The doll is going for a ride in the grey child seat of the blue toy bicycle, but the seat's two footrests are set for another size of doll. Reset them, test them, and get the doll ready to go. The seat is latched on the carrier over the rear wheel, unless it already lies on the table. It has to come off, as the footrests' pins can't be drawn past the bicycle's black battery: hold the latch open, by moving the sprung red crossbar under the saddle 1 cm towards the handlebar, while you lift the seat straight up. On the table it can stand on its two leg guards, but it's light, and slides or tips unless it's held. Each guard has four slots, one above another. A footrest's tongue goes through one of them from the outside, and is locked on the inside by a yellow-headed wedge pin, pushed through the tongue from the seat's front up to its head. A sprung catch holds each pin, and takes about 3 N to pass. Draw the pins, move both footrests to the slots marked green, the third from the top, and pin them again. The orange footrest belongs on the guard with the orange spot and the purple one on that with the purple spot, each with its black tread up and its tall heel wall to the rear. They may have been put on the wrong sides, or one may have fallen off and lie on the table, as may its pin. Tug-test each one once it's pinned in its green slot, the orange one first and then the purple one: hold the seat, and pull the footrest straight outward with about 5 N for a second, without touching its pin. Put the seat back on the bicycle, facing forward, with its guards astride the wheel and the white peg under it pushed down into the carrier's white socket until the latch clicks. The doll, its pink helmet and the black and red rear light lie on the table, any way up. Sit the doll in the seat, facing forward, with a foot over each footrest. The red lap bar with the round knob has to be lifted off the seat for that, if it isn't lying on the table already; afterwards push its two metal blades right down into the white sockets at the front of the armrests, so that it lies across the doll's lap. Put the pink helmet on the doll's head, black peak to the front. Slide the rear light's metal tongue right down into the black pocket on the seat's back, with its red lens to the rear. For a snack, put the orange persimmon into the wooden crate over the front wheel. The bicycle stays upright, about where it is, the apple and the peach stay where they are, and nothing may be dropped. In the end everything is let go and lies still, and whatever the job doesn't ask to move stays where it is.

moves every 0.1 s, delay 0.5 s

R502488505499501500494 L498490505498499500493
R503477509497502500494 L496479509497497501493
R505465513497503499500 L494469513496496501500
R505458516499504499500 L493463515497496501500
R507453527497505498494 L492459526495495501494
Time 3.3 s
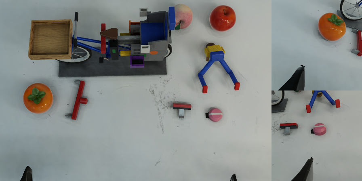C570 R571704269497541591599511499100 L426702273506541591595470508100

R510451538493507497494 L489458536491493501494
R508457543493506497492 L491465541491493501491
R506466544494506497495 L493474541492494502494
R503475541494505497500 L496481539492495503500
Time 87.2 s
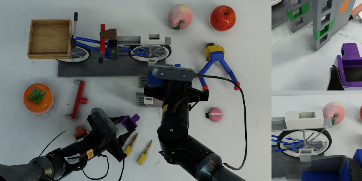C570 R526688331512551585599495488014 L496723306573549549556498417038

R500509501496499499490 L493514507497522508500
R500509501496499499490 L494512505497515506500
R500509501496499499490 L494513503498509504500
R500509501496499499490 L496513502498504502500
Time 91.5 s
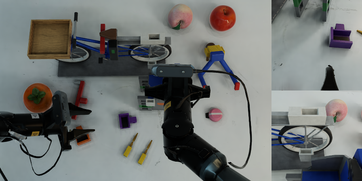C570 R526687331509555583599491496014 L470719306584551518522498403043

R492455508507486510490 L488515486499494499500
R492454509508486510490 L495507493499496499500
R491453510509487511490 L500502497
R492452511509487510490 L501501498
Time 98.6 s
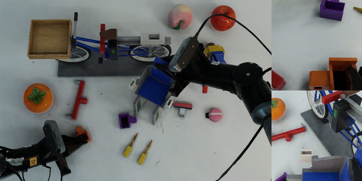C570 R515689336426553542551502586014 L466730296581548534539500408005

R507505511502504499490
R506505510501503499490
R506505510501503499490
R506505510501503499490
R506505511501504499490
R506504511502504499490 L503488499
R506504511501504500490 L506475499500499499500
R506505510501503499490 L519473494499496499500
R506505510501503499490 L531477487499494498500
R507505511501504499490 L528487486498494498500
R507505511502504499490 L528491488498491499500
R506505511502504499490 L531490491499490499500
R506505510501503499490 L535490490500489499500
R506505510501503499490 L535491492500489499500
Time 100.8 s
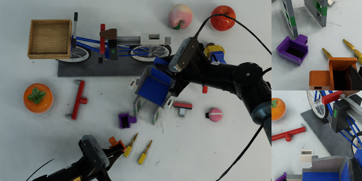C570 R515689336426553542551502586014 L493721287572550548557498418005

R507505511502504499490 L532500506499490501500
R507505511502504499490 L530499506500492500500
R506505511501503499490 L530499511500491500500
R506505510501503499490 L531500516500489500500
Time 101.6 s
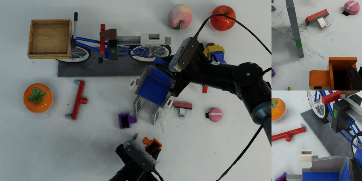C570 R515689336426553542551502586014 L516719289559550563573499432005

R506504511501504499490 L510499522500494499500
R506505511501503499490 L504498520500495499500
R507505511501504499490 L501498518500496499500
R506504511501504500490 L499497516500497499500
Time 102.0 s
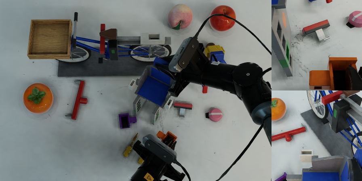C570 R515689336426553542551502586014 L526720294551550569581499441004

R506504511501504499490 L499497514500497499500
R506505510501503499490 L499497510
R506505511501503499490 L497497509
R506504511501504500490 L495497508
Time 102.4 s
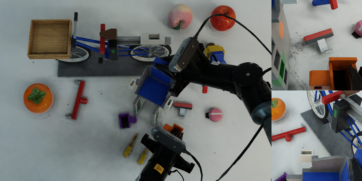C570 R515689336426553542551502586014 L530721300547551572584498446005

R507504511501504499490 L493496509
R507505511501504499490 L494496507
R507505511501504499490 L496496505
R506504511501504500490 L498496503
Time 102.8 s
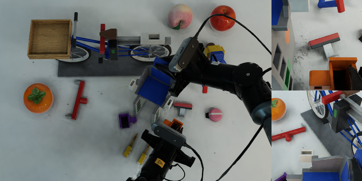C570 R515689336426553542551502586014 L530721303546551573585498448005

R506504511501504499490 L498496502
R506505510501503499490 L498496502
R506505510501503499490 L498496502
R506504511501504500490 L499496502
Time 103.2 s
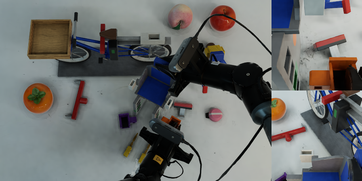C570 R515689336426553542551502586014 L529722305545551573586498449005

R507504511501504499490 L499495501
R507505511502504499490 L500496500
R507505511501504499490 L500497500
R506505510501503499490
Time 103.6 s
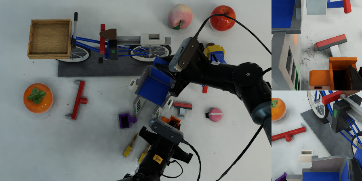C570 R515689336426553542551502586014 L529722305545551573586498448005

R506505510501503499490
R506505511501504499490
R507504511501504499490 L496500503501499500500
R507504511501504499490 L491501505
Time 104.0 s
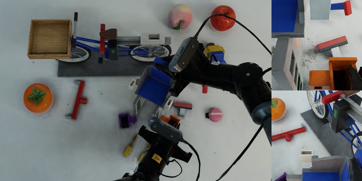C570 R515689336426553542551502586014 L529721305546551573586498448005

R506504510501503500490 L490500506
R506504511501504500490 L491499506
R506505511501504499490 L493498505
R507505511502504499490 L495499504
R507505511501503499490 L496500502
R506505510501503499490 L497501501
R506505510501503499490 L497502501
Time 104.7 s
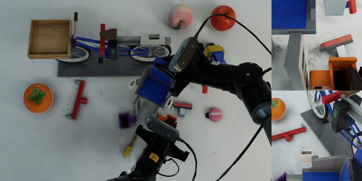C570 R515689336426553542551502586014 L526721307545551573586498449005

R507504511501504499490 L497503500
R507504511501504499490 L495502502
R507504511501504499490 L492501504
R506504511501504499490 L492501504
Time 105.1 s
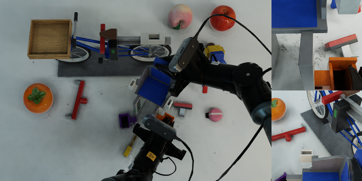C570 R515689336426553542551502586014 L525722307545551573586498448005

R506504511501504499490 L492501505
R506504511501504500490 L492501506
R506504511501503500490 L492500506
R506504510501503499490 L494500504
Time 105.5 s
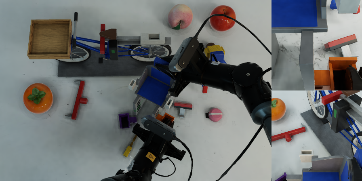C570 R515689336426553542551502586014 L524722307546550573585498448005

R507505511502504499490 L497500502
R507505511502504499490
R507504511502504499490 L499500501
R506505510501503499490
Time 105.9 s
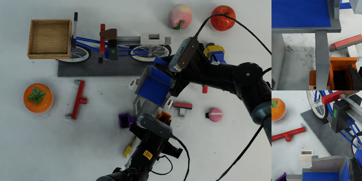C570 R515689336426553542551502586014 L522722309545550574586498449005

R506505510501503499490
R506505510501503499490
R507505511502504499490
R507504511502504499490
R507505511502503499490
R506505510501503499490
R506505510501503499490
R507505511502504499490 L499500501501499500516
R507505511502504499490 L499500501501499500516
R507505511502503499490 L499500501500499500510
R506505510501503499490
R506505510501503499490
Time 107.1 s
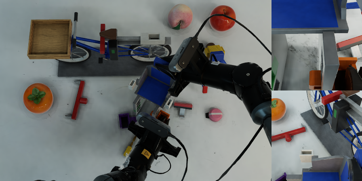C570 R515689336426553542551502586014 L522722309545550574586498449005

R507505511501504499490
R507505511502504499490 L496495491
R507505511502504499490 L492490482
R507505510501503499490 L488485476
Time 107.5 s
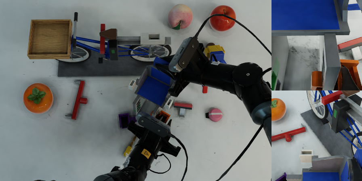C570 R515689336426553542551502586014 L521721309545550574586498449019

R506505510501503499490 L489482472
R506505510501503499490 L485493469500501501500
R507505511501504499490 L480504467499501503500
R507504511501504499490 L482509472499501504500
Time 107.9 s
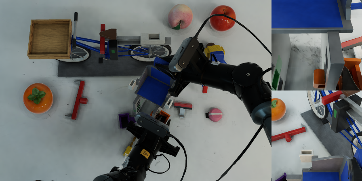C570 R515689336426553542551502586014 L519721308544550574587498450019

R507504511501504499490 L480506472499500501500
R507504511501504499490 L477502471499498498500
R507504511501504499490 L479499474499498497500
R506504511501504499490 L477499475500498496506
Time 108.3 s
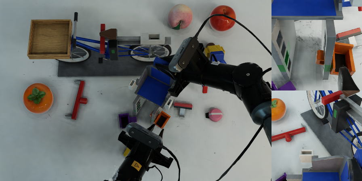C570 R515689336426553542551502586014 L515718300544551574587499450019

R506505511501504499490 L476499477500498496506
R506504511501504499490 L476500479500498496500
R506504511501503499490 L485499486500498497500
R506504510501503499490 L489503490499499499500
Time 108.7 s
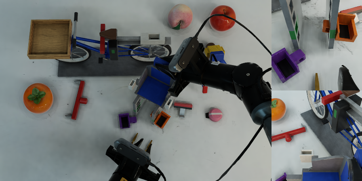C570 R515689336426553542551502586014 L507720291542553574586501450019

R506504511501504499490 L490506493
R507504511501504499490 L490508493498500501500
R507504511501504499490 L491508493
R506504511501503499490 L495507494499501501500
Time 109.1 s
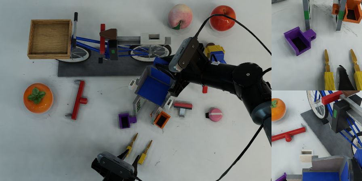C570 R515689336426553542551502586014 L498720285541552574588499452024

R506504511501504499490 L496506494499501501500
R506504511501504499490 L497506494499501502500
R507504511501504499490 L496507494
R506504510501503499490 L495508494499501502500
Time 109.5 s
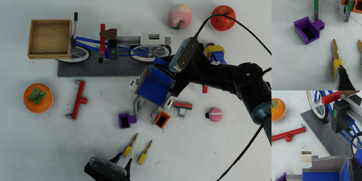C570 R515689336426553542551502586014 L494722283539554575589499454024

R506504510501503499490 L497507495
R506504511501504499490 L499505496
R507504511501504499490 L500504497
R507504511501504499490 L500504497
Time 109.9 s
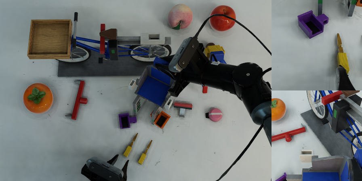C570 R515689336426553542551502586014 L492723282539555574589499454024

R506504511501504499490 L500504497
R506504511501504499490 L501504497
R506504511501504499490 L501502498
R506504511501503499490 L501501499
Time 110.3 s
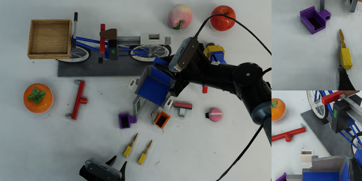C570 R515689336426553542551502586014 L491724282538556574589499455024

R506504510501503499490
R506504511501504499490
R507504511501504499490 L504504505
R507504511501504499490 L506507510500501500500
R506504511501503499490 L508509514
